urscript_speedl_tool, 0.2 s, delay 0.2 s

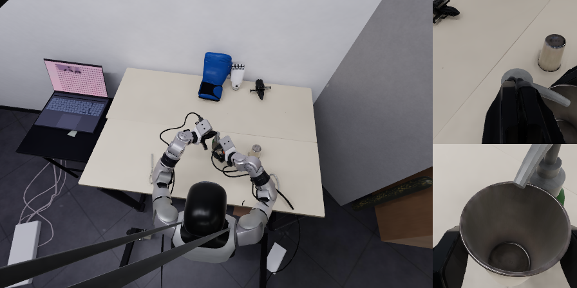R 28 891 451, -54 55 64, 80 8 60, 58. L 10 831 498, 78 44 44, 46 7 -89, 0. Camera 1053, 2 88 47, 100 -2 0

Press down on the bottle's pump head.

speedl(in_tool([0.000, 0.000, 0.000, 0.00, 0.00, 0.00]), a=5) # right
rq_move(200) # right
speedl(in_tool([0.026, -0.008, -0.053, 0.01, -0.01, -0.01]), a=5) # left
rq_move(255) # left
